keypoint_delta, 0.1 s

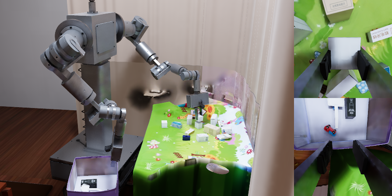R -173 833 1333, -21 96 18, -5 -20 98, 34. L 361 844 1917, 9 97 -21, -84 -4 -54, 31. Camera 923, 0 34 94, 100 0 0

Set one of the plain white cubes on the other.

R500500500500501495500499504 L500507500504500502497499497
